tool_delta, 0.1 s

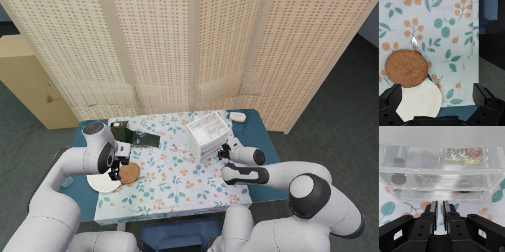R 188 1000 589, -36 77 53, 83 1 56, 9. L -334 845 405, 0 100 0, 3 0 -100, 85. Camera 1140, 0 78 62, 100 1 0

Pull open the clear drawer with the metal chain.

R517500515497501503499
